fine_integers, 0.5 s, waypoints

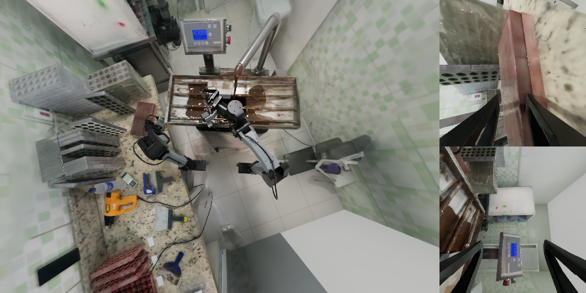R 340 101 405, 53 85 -1, 1 1 100, 92. L 302 574 62, 60 72 -35, -12 -35 -93, 43. Camera 42 -7 957, 12 4 -99, 6 -100 -3
33972,10149,40483,5520,19158,18915,9185,30212,57417,6176,-18854,5540,-5488,4322

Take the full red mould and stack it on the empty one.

33960,10154,40478,5521,19161,18916,9174,22574,53426,9550,-20157,5366,-5832,4352
